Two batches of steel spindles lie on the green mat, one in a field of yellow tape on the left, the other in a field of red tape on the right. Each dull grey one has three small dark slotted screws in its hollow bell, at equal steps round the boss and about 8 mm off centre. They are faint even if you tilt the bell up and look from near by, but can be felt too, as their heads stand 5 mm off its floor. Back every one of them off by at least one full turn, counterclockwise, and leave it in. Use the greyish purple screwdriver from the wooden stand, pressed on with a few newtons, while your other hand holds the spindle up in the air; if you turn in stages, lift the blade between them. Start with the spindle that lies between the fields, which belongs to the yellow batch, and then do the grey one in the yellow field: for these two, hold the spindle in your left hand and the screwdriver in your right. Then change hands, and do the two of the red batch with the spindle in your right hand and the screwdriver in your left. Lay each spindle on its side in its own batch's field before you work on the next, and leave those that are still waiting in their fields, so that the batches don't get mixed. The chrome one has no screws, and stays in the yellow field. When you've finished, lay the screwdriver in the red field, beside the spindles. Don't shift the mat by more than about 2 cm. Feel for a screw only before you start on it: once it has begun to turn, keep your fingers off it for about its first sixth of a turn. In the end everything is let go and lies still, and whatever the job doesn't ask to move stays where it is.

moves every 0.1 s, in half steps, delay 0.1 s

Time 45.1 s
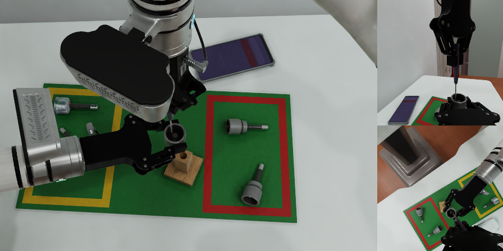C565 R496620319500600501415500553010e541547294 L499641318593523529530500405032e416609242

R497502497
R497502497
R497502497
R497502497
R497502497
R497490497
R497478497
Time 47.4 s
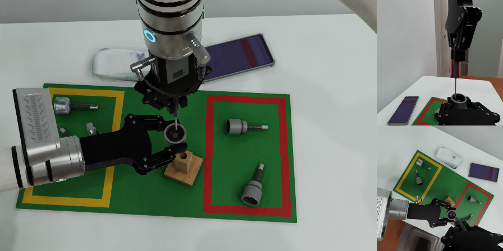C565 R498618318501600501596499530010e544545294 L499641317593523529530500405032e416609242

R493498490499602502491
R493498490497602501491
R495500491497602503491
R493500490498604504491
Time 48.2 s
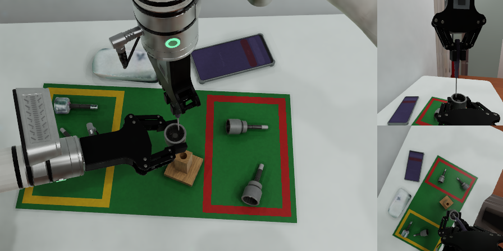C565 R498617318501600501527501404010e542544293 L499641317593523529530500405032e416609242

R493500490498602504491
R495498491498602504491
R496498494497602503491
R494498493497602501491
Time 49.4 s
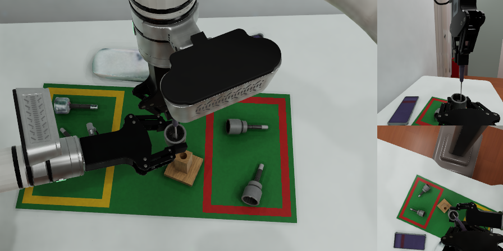C565 R497619316500600501408501461010e543545294 L499641317593523529530500405032e416609242

R495500496
R495500496
R495498496
R496498494
R496500494
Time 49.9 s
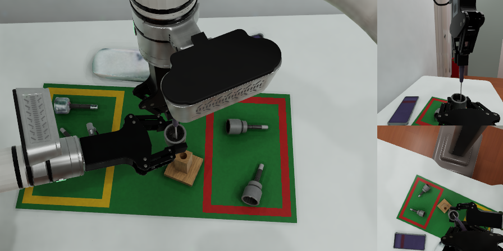C565 R497619316500600501408500461010e543545294 L499641317593523529530500405032e416609242

R497500497
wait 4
R500502500
R500504500
R500504500
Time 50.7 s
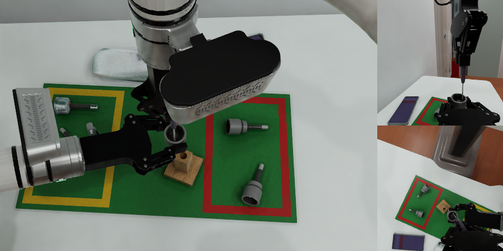C565 R497619316500600500408500460010e543545294 L499641317593523529530500405032e416609242

R500506500
R500504500
hold
hold
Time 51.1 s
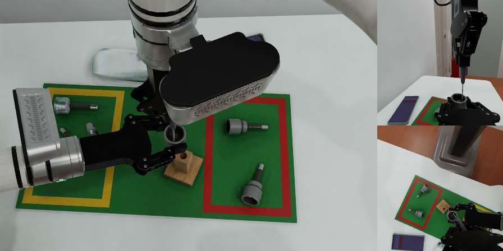C565 R496620315499600500408499460010e543545294 L499641317593524529530500405032e416609242

hold
R502504501
R502504501
R500504500501460498491
R500502500501418498491
R500500500501408498491 L502496501
R502500501500408500491 L502496501
R502500501500406500491 L502496501
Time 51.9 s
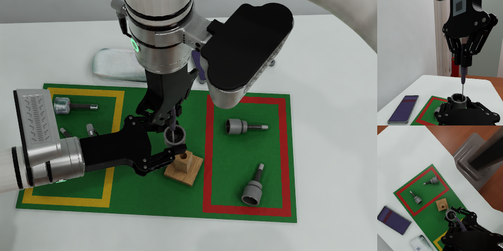C565 R496620315499600500452499412010e542546294 L499642317593524529530500405032e416609242

R504500502501408498491 L502496501
R504500502503408499491
R504500500503406499491
R504500502500408500491
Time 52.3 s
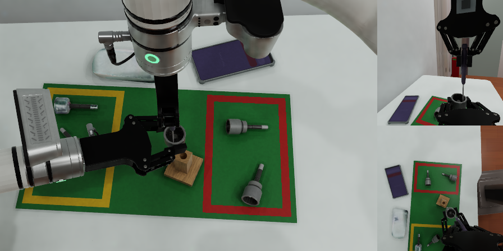C565 R496620315500600500522500402010e542546294 L499642317593524529530500405032e416609242

R505500502500408500491
R505502502501408498491
R503502503503408499491
R505500504502408501491
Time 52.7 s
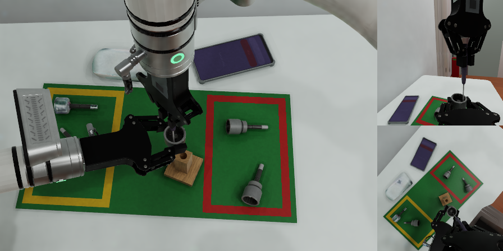C565 R496620314500600500580500440010e543546294 L499642317593524529530500405032e416609242

R505500504500408500491
R504500506500408500491
R502500505502408501491
R502502505502408501491
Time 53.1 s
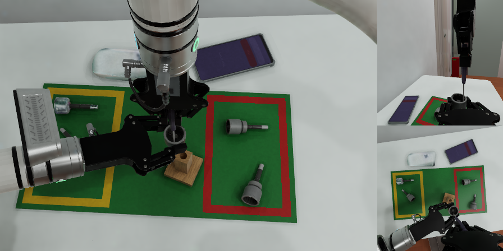C565 R497620314500600499600500507010e544546294 L499641317593524529530500405032e416609242

R502500505502408501491
R502500505502408501491
R499500506502408501491
R499500506502408501491
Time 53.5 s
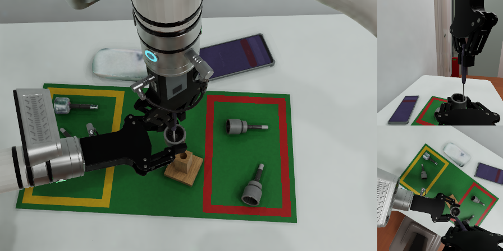C565 R497620314501600500570500571010e545546295 L499641317593524529530500405032e416609242

R499502506500408500491
R499502506499408502491
R498500504499408502491
R498502504501408503491
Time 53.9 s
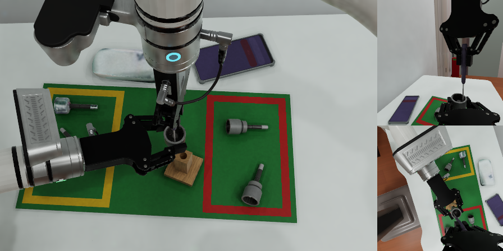C565 R498620315500600500507500600010e545547295 L499641318593524530530500405032e416609242

R497502503502408501491
R497502503500408500491
R497500503500408500491
R496500500500408500491
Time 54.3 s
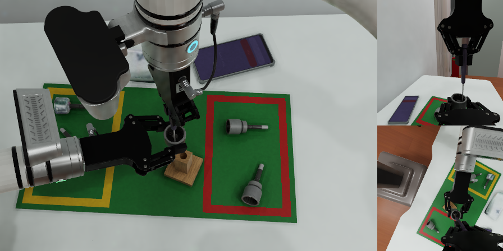C565 R497620315500600500440500580010e545547295 L499641317593524529530500405032e416609242

R496502500500408500491
R497502501500406500491
R498502499500406500491
R496502498500408500491
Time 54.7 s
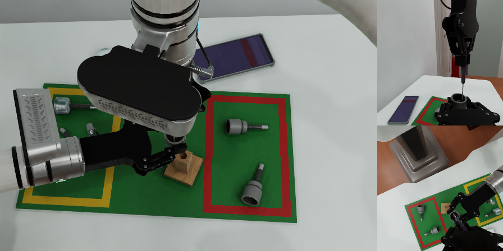C565 R497620315500600501402500521010e544547294 L499641317593524529530500405032e416609242

R496502498498408499491
R498502499498406499491
R499502497500408500491
R499502497500408500491
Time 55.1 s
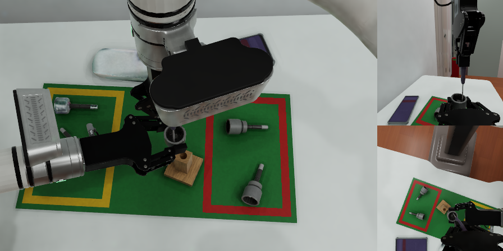C565 R496620315500600500412500452010e543547294 L499641317593524529530500405032e416609242

R499500497500406500491
R501500498500408500491
R501502498501406498491
R501502498501406498491
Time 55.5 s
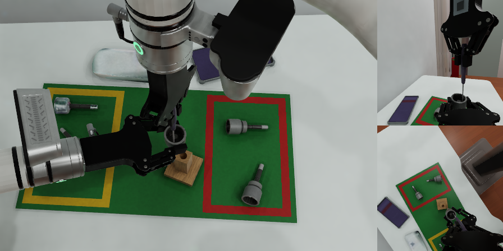C565 R496620315499600500465500406010e542547294 L499641317593524529530500405032e416609242

R503502499501408498491
R502502501500448500491
R502502501500488500491
hold
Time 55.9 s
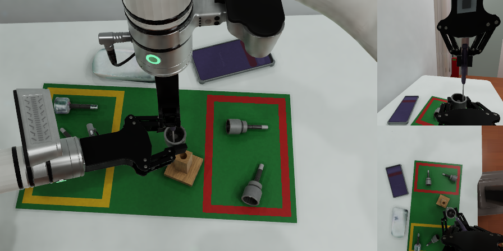C565 R496620315500600500505500400010e542547294 L499641317593524529530500405032e416609242

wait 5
R504488502
R504474502
R503480503
R503494503 L495512496
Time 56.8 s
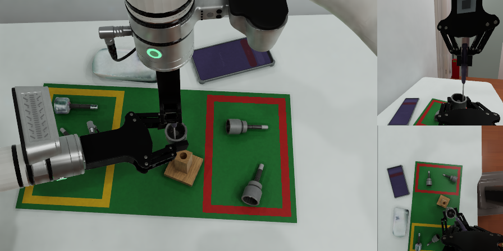C565 R497618315500600500505500400010e542546294 L499639318593522530530500405032e416609242

R501502507 L495514496
R503504512 L497512497
R504502511 L497508497
R506500505 L498506499
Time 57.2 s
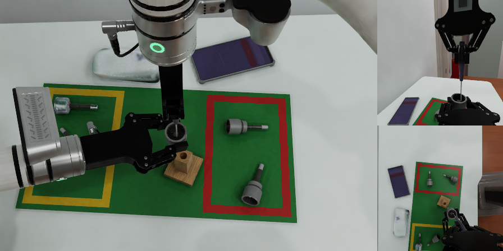C565 R497618316500600500505500400010e542546294 L499640318593523529530500405032e416609242

R512500503 L498504499
R515498505
R517498506
R511496505
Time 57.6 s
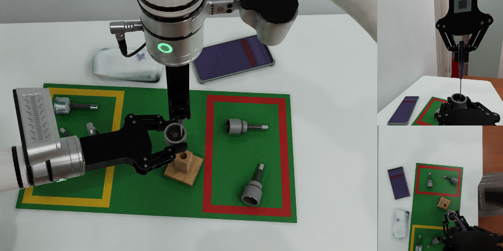C565 R500618316500600500506500400010e544546294 L499641318593523529530500405032e416609242

R505496504
R503498503
R503498503
R503498503
R503496503
R504498502
R502498501
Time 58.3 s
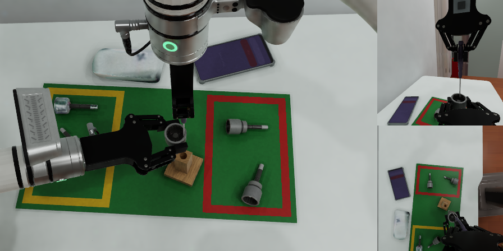C565 R500618317500600500505500400010e545546295 L499641317593523529530500405032e416609242

hold
hold
R491496500500514500491
R482494501500524500491
R478496499500520500491
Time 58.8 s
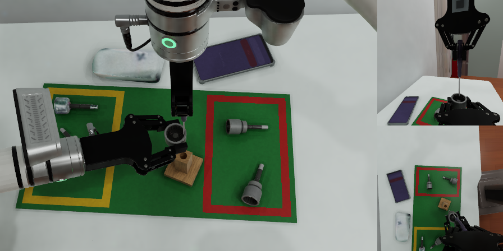C565 R499617317500600500495500400010e544546294 L499641317593523529530500405032e416609242

R486498498500556500491
R494500499500596500491
R496502498500606500491
R496502498500606500491
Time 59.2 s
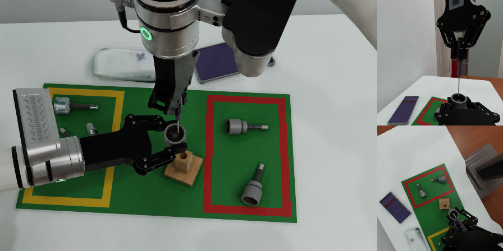C565 R498617317500600500439500420010e542545294 L499641317593523529530500405032e416609242

R495502498500606500491
R495502498499606502491
R494502495499606502491
R495500496499606502491
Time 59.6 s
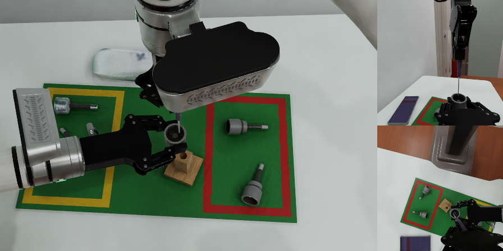C565 R498617317501600500400501490010e542545294 L499641317593523529530500405032e416609242

R495500498501606503491
R496502498501606503491
R497502497499606502491
R497500497499606502491
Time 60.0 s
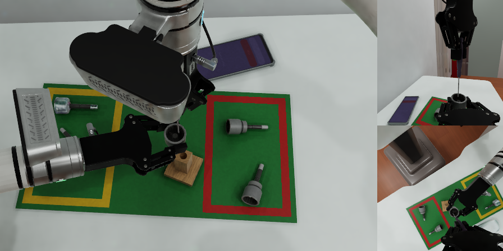C565 R499617317501600500425500566010e544545294 L499641317593523529530500405032e416609242

R495500498499606502491
R495500498499606502491
R495500496499606502491
R497500497501606503491
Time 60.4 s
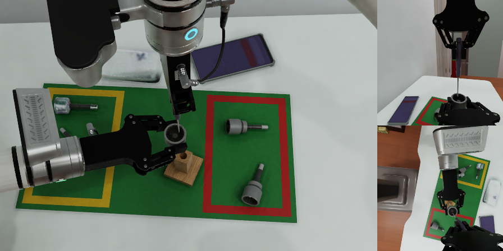C565 R499617317501600500498500600010e545545294 L499641317593523529530500405032e416609242

R497502497499606502491
R496502498499606502491
R497502497499606502491
R495500496499606502491
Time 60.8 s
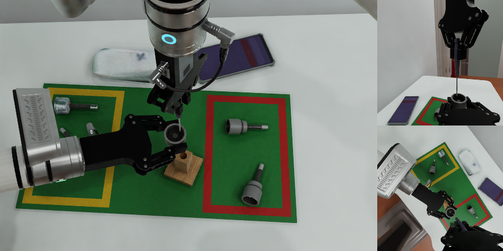C565 R499617318501600500572499570010e545545294 L499641317593523529530500405032e416609242

R495500496499606502491
R495500496499606502491
R495500496499606502491
R495500496500606500491
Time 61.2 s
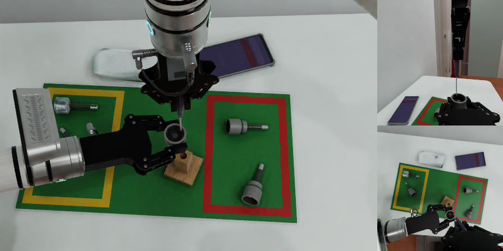C565 R499617318500600501600500494010e545544294 L499641317593523529530500405032e416609242

R495502496500558500491
R496506494499512502491
R496510494
R497512497
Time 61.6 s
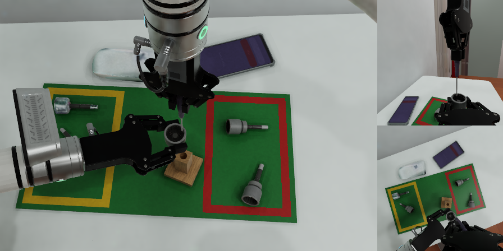C565 R499618318500600501595500469010e545544294 L499641317593523529530500405032e416609242

R495508498
R496504498
R495502498
R495502498
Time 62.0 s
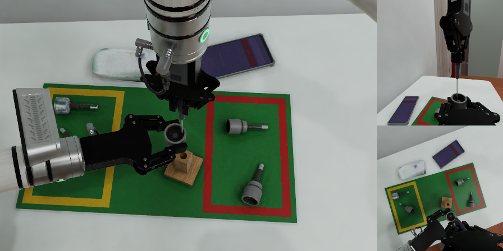C565 R499619317500600501595500469010e546545295 L499641317593523529530500405032e416609242

R495502498
R495502498
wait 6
R499504497
R500508500
R500508500
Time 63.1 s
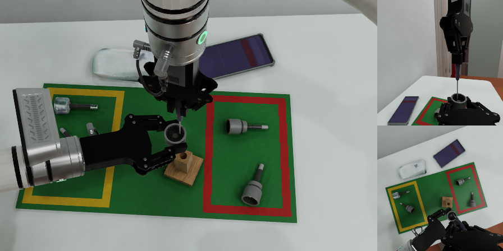C565 R499620317500600500595501469010e546545295 L499641317593523529530500405032e416609242

R502506501
R502504501
hold
hold
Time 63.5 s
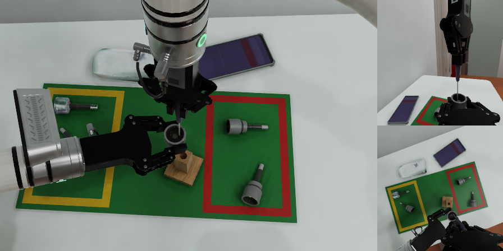C565 R499620317499600500595501469010e546546295 L499642317593524529530500405032e416609242

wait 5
R502502501501452498491
R502502501501404498491
R502502501500390500491
R501500503500392500491
R501500503500392500491
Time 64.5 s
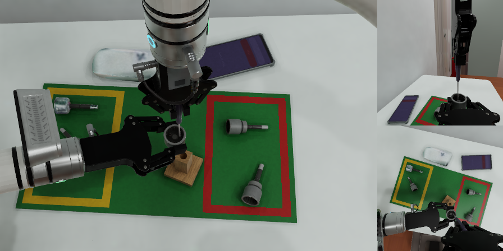C565 R499620317500600500589500545010e546546295 L499642317593524529530500405032e416609242

R501500503500392500491
R501500503500394500491
R499500502500392500491
R499500502499392502491
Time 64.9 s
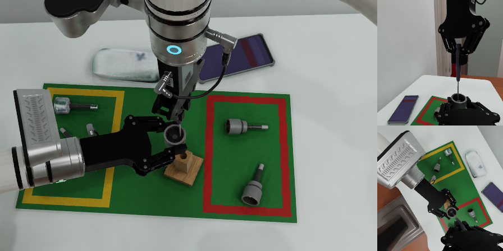C565 R499620317501600500527500596010e547546295 L499642317593524529530500405032e416609242

R497500501499392502491
R497500501500392500491
R497500501500392500491
R496500498500392500491
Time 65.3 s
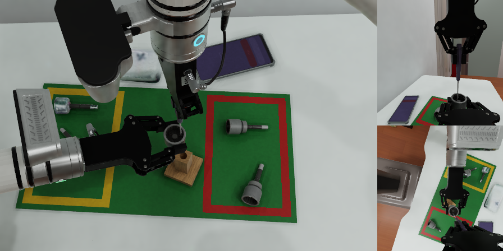C565 R500620318500600501447500585010e546547295 L499641317593524529530500405032e416609242

R496502498500392500491
R496502498498392499491
R496500498498392499491
R497500497500392500491
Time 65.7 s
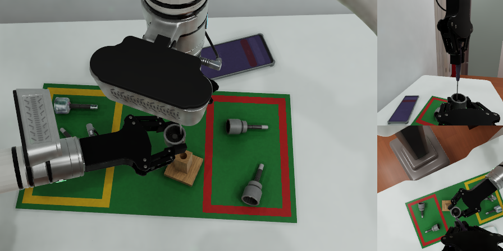C565 R499620318500600501402500518010e545547295 L499641317593524529530500405032e416609242

R497500497500390500491
R497502497498390499491
R497502497498392499491
R497500497498392499491
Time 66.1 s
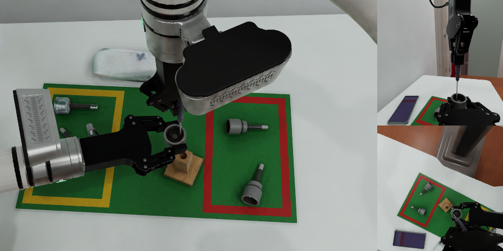C565 R499620318500600501420500439010e544547294 L499641317593524529530500405032e416609242

R500500496498390499491
R500502496500390500491
R500502496500392500491
R501502498498392499491
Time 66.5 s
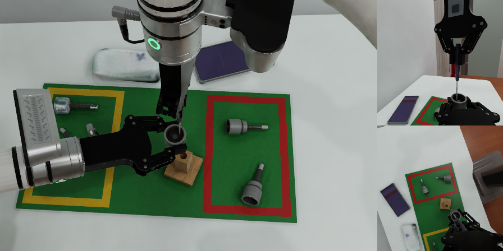C565 R498620318500600501492501400010e543547294 L499641317593524529530500405032e416609242

R501500498498392499491
R501500498500392500491
R501500498500390500491
R503500499500392500491
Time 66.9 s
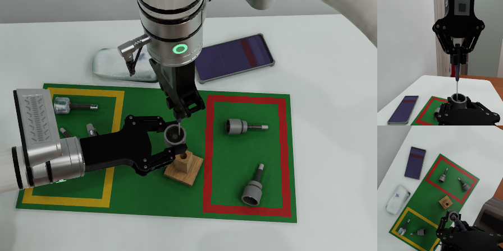C565 R498620317500600500568500427010e544547294 L499641317593524529530500405032e416609242

R503500499500392500491
R502500501500392500491
R502500501500392500491
R502500501500392500491
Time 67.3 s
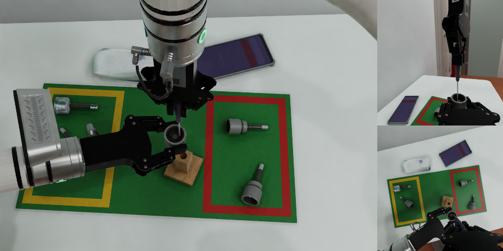C565 R499620317500600500600500501010e545547295 L499641317593524529530500405032e416609242

R501500503500392500491
R501500503502392501491
R501500503501392503491
R501500503499440502491
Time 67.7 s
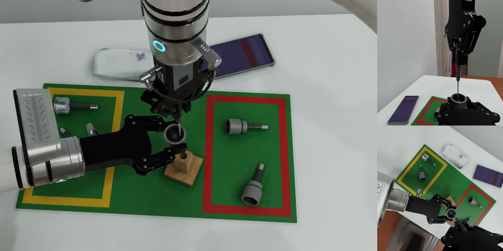C565 R499620317500600500566499575010e546547295 L499641317593524529530500405032e416609242

R499502502500488500491
hold
hold
hold
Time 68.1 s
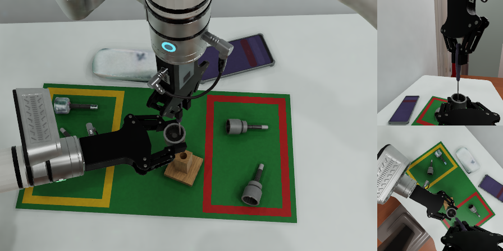C565 R499620317500600500562500578010e546546295 L499641318593524530531500405032e416609242

R498486499
R500470500
R497458501 L493508497501502507490
R497450501 L484520497502502516490
R520480505499508502491 L469532497502502529490
